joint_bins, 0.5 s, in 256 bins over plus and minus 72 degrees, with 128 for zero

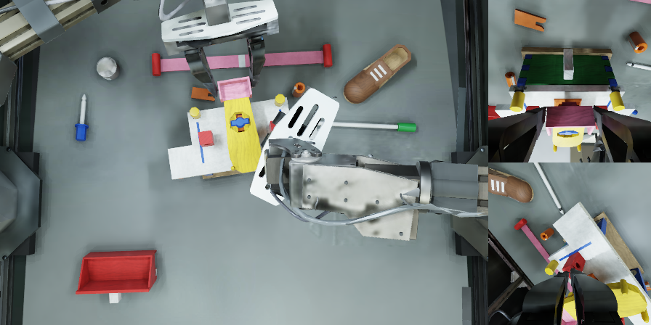R joints -5 11 5 -23 72 -147, 115 -56 149, 37 0 -93, -80 50 -32, 0. L joints 36 35 -28 -31 95 -65, 181 15 146, -52 -13 -84, 20 -98 3, 47. Camera 24 -4 714, 7 0 -100, 0 -100 -1

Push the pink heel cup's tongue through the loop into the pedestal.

128 128 128 128 128 129 0 133 127 128 129 128 128 16
